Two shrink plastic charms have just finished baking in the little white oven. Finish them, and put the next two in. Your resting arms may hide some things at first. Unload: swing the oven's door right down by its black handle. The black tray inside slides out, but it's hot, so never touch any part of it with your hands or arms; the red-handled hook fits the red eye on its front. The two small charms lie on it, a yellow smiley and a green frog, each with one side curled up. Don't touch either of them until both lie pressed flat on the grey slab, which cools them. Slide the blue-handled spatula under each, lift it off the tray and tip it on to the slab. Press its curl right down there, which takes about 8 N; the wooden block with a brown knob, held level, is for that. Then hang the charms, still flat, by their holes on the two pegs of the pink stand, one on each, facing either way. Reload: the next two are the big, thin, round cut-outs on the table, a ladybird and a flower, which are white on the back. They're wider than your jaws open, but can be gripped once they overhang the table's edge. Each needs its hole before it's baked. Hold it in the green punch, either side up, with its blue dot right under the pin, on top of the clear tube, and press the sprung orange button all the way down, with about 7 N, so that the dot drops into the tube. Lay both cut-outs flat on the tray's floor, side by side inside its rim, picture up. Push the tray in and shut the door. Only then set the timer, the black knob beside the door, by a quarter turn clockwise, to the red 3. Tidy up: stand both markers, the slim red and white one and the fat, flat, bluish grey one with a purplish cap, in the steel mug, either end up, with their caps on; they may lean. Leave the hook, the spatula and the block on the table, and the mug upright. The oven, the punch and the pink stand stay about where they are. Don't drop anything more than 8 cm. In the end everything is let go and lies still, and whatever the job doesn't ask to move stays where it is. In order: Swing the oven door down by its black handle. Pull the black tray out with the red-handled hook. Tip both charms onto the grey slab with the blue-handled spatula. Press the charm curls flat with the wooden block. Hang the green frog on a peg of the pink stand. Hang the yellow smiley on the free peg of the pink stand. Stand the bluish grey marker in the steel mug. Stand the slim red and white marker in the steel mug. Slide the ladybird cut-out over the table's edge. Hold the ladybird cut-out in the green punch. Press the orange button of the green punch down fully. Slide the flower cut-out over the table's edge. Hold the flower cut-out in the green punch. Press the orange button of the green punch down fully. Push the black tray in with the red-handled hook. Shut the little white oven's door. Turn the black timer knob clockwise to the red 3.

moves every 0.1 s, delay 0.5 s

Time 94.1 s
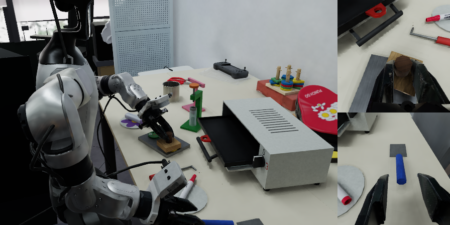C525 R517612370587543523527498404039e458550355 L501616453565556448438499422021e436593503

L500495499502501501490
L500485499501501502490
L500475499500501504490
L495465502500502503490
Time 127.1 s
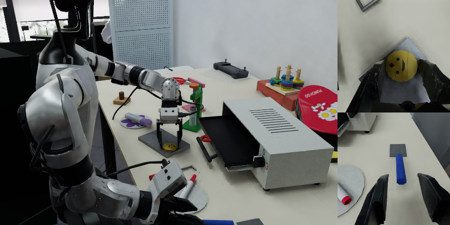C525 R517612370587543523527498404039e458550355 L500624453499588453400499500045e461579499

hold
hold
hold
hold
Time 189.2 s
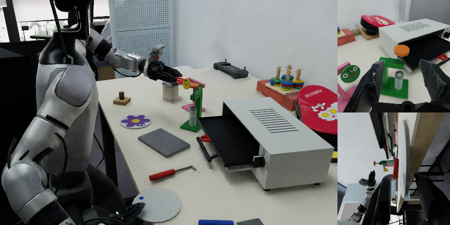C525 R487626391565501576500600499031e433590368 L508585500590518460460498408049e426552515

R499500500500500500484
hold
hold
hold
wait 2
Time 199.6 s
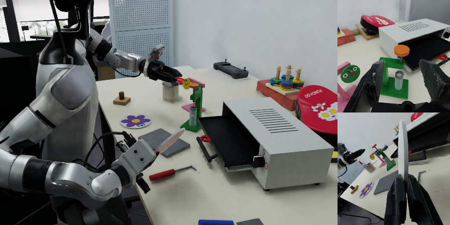C525 R494597410559502580567555450004e420586375 L508585500590518460460498408049e426552515

R503490525488497480497e506506501
R502490525488498480497e507506500
R502490526489497479497
R502490527489497478497
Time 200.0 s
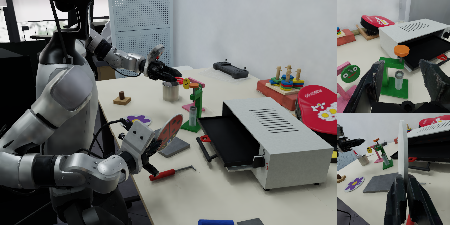C525 R495595418557503582578529445004e421589377 L508585500590518460460498408049e426552515

R502491527489497479497
R502493526490497479497
R502493526490497479497
R502494527490497479497
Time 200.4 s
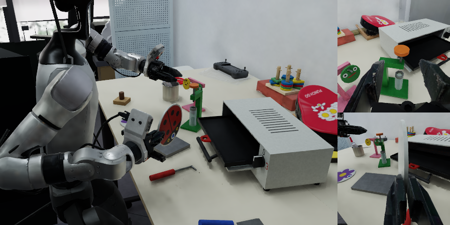C525 R496594426554504584584502446004e423591378 L508585500590518460460498408049e426552515

R501496527490497479497
R501496527491497479497
R501497527491497480497
R501498527491497480497
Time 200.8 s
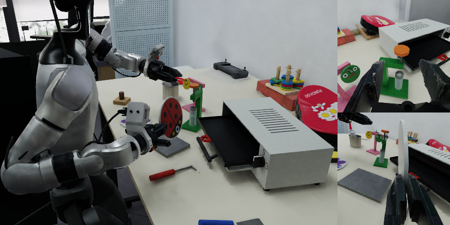C525 R498593434552505585583474451004e428595379 L508585500590518460460498408049e426552515

R501498527491496480497
R500499527492496480497
R500499527492496480497
R500501528492496480497
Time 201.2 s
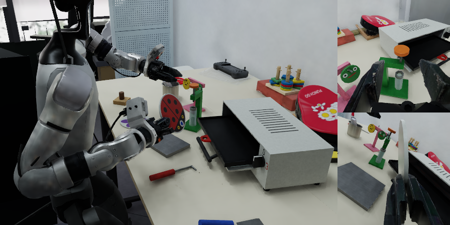C525 R499594442550505586575448459004e433599381 L508585500590518460460498408049e426552515

R500501530492496478497
R500502532492496478497
R499503533492495478497
R499504532492495478497
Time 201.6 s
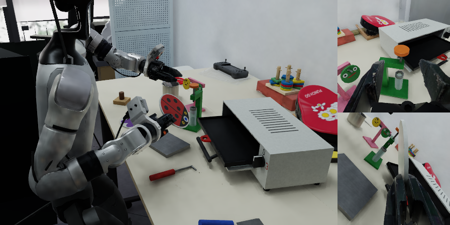C525 R501596450548506587562427471004e439602383 L508585500590518460460498408049e426552515

R499505532493495479497
R499504531494495481497
R498503528495496483497
R497501524496496486497
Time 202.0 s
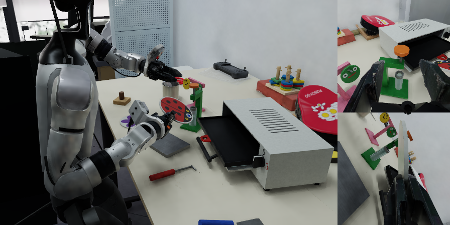C525 R503599459546506588543411484004e446604386 L508585500590518460460498408049e426552515

R497497518499497490497
R498495516501497492497
R498494515501498493497
R498493515501498493497
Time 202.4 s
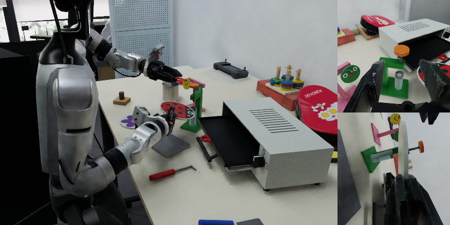C525 R504604469543507590522402497004e453605390 L508585500590518460460498408049e426552515

R497492514502498494497
R497492514502497494497
R498492514502497494497
R498492514502497494497
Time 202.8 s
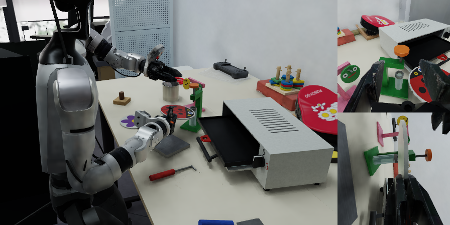C525 R505607473542508591511401504004e456606392 L508585500590518460460498408049e426552515

R496490511502498495497
R496489508503498497497
R497487507504499497497
R497487507504499498497
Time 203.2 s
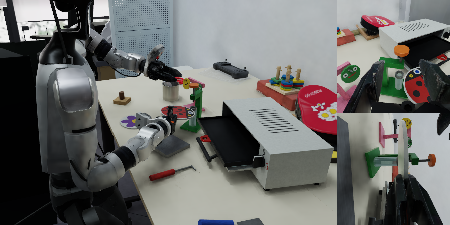C525 R505608476541508591507400506004e458606394 L508585500590518460460498408049e426552515

R497487507504499498497
R497487506504498498497
R497489505503498498497
R498490504503499498497
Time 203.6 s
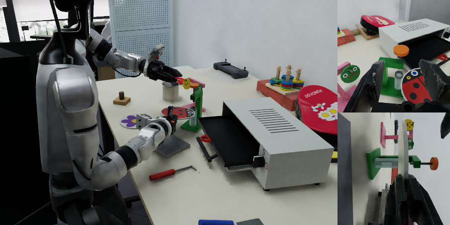C525 R505609478540509591503400508004e459606395 L508585500590518460460498408049e426552515

R498495502
hold
hold
hold
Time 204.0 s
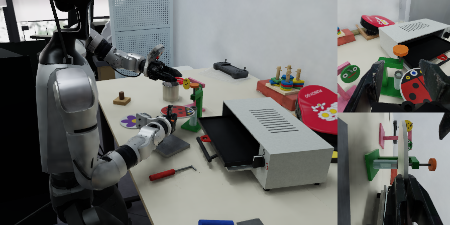C525 R505608479540507591502400507004e459606395 L508585500590518460460498408049e426552515

hold
R503501506
R507502512499498500497
R509504514
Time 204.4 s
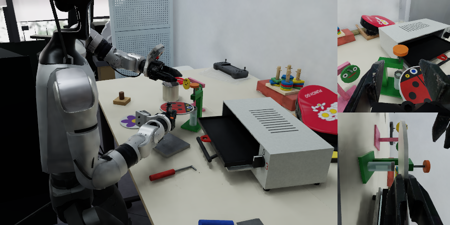C525 R505606479539504592501400504004e459606396 L508585500590518460460498408049e426552515

R508507512
R506505510500499502497
R505504505
R504504504
R504504505
R503504505
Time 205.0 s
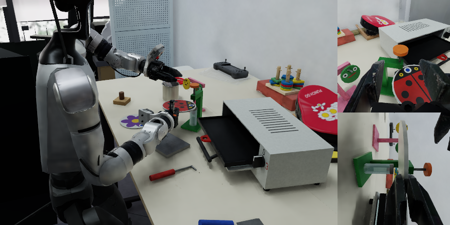C525 R507606483538504592499400505004e463605399 L508585500590518460460498408049e426552515

R503504505
R503505506
R503504505
R502503503
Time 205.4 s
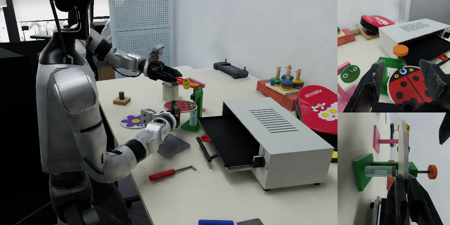C525 R508607486537505593500400505004e464605401 L508585500590518460460498408049e426552515

R501501501
R501501501
hold
hold
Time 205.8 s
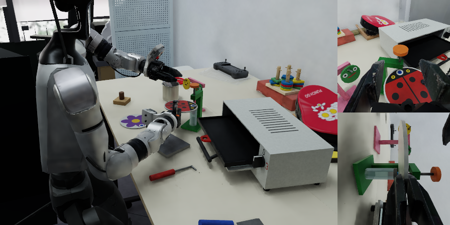C525 R509608487537505593501400505004e465605403 L508585500590518460460498408049e426552515

hold
hold
L508500497502501504460
L516500494505501509460
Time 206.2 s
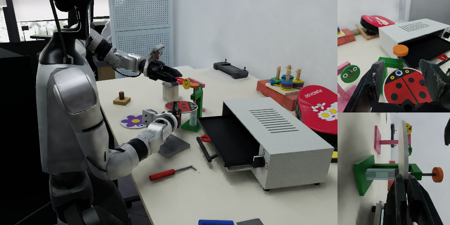C525 R509609488537505593501400505004e466604403 L508585500590518460460498408049e426552515

L521501492506501512465
L521503494506500514484
L519505495505499513500
L517505497505498512500
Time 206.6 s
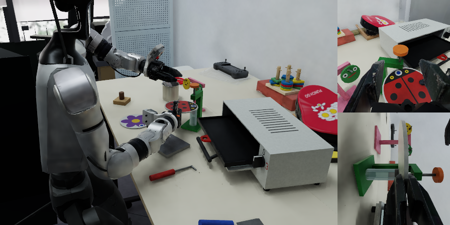C525 R509609488537505593501400505004e466604403 L508585500590518460460498408049e426552515

L516506497504498511500
L517505497504498511500
L511502499502498507500
L505499503501498503500
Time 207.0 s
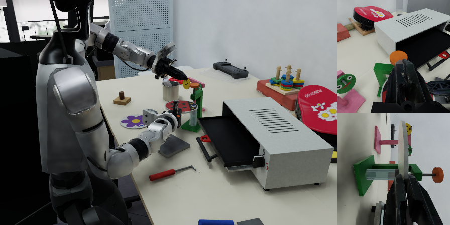C525 R509609488537505593501400505004e466604403 L515584496586530459457500410000e431550515

L501504503
L502508502
L501513501500500500500
L500517501
